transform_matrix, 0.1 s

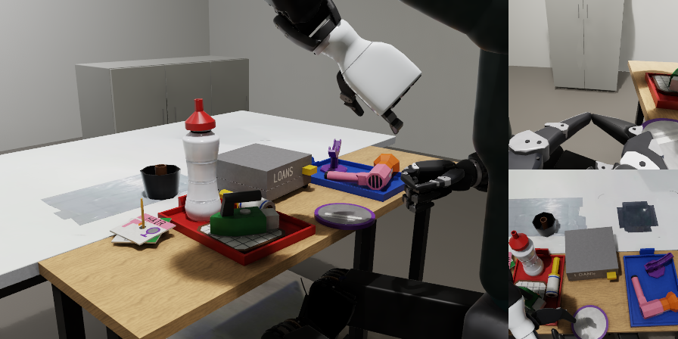R 189 -14 74, -15 99 -6, 99 15 1, 0, tips 20 81 202, 16 105 198, 3 69 135, -20 76 137, -43 84 138. L 229 60 198, 24 -63 -74, -95 1 -32, 60, tips 4 74 186, 9 155 181, 20 97 133, 42 104 129, 65 111 125. Camera -164 746 349, 67 -68 -29, -72 -70 0
right matrix: -0.020 0.988 -0.152 0.189 0.059 0.153 0.987 -0.014 0.998 0.010 -0.061 0.074; gripper: 0.000; thumb: 0.020 0.081 0.202; index: 0.016 0.105 0.198; middle: 0.003 0.069 0.135; ring: -0.020 0.076 0.137; little: -0.043 0.084 0.138
left matrix: -0.212 -0.947 0.241 0.229 -0.777 0.014 -0.630 0.060 0.593 -0.321 -0.738 0.198; gripper: 0.060; thumb: 0.004 0.074 0.186; index: 0.009 0.155 0.181; middle: 0.020 0.097 0.133; ring: 0.042 0.104 0.129; little: 0.065 0.111 0.125

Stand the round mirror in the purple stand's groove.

right matrix: 0.128 0.988 -0.086 0.190 -0.010 0.088 0.996 -0.018 0.992 -0.127 0.021 0.070
left gripper: 0.062; thumb: 0.005 0.075 0.186; index: 0.009 0.154 0.181
